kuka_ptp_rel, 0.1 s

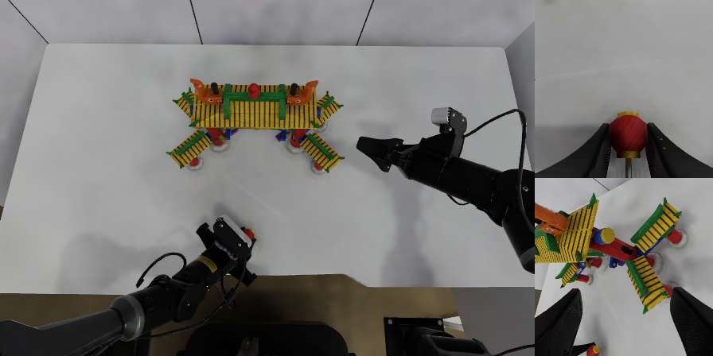R joints -6 80 -49 70 47 -45, 349 -189 195, 56 65 -51, 18 -70 -69, 68. L joints -59 90 -26 -47 -19 39, 211 46 32, 52 -47 -72, -71 -70 -5, 26. Camera 121 4 750, 29 0 -96, 0 -100 0

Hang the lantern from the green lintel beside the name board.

R: PTP_REL {A1 0.24, A2 1.57, A3 -2.68, A4 -4.09, A5 2.25, A6 1.53}
R: GRIP(68.8)
L: PTP_REL {A1 3.36, A2 0.70, A3 -2.95, A4 5.85, A5 3.84, A6 5.14}
L: GRIP(0.0)
